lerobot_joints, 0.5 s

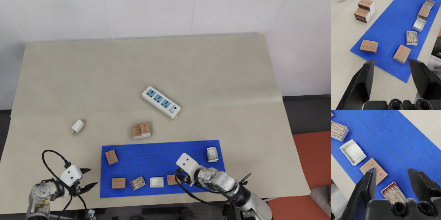R joints -46 -47 33 -22 66 70 -2, 279 -50 66, 37 49 -79, 80 -59 0, 45. L joints 19 103 -11 12 -74 -15 -60, 242 264 121, 43 -66 -62, -83 -56 1, 49. Camera 60 19 1020, 44 -1 -90, 0 -100 1
{"right_j1.pos": -45.7, "right_j2.pos": -47.5, "right_j3.pos": 33.1, "right_j4.pos": -22.1, "right_j5.pos": 66.4, "right_j6.pos": 69.8, "right_j7.pos": -2.0, "right_grip.pos": 55, "left_j1.pos": 19.1, "left_j2.pos": 103.1, "left_j3.pos": -11.0, "left_j4.pos": 11.7, "left_j5.pos": -74.2, "left_j6.pos": -14.8, "left_j7.pos": -60.5, "left_grip.pos": 60}

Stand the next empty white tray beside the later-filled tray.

{"right_j1.pos": -36.7, "right_j2.pos": -46.8, "right_j3.pos": 17.7, "right_j4.pos": -18.8, "right_j5.pos": 84.0, "right_j6.pos": 74.2, "right_j7.pos": -29.4, "right_grip.pos": 57, "left_j1.pos": 19.1, "left_j2.pos": 103.1, "left_j3.pos": -11.0, "left_j4.pos": 11.7, "left_j5.pos": -74.2, "left_j6.pos": -14.8, "left_j7.pos": -60.5, "left_grip.pos": 61}
